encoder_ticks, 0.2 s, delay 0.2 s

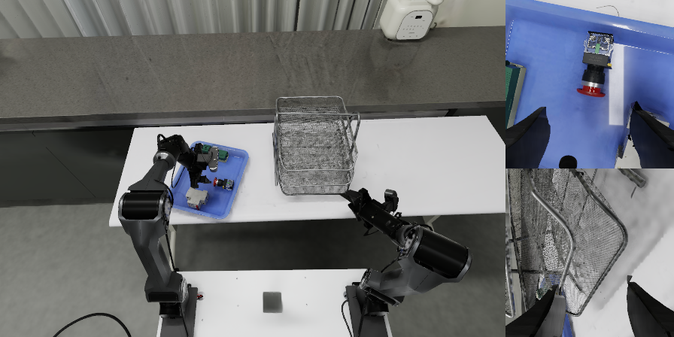R joints -30 83 -14 -74 -52 115, 286 -272 107, 79 41 -46, -36 -29 -89, 45. L joints 0 107 -77 -23 56 105, 394 216 117, 18 -30 -93, -98 5 -21, 59. Camera -165 43 956, 56 1 -83, -1 -100 -2
1708,2988,1884,1203,1457,3358,45,2043,3270,1175,1791,2684,3244,59

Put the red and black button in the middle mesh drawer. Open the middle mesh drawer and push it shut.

1691,3004,1875,1181,1434,3396,45,2038,3300,1118,1751,2766,3299,57
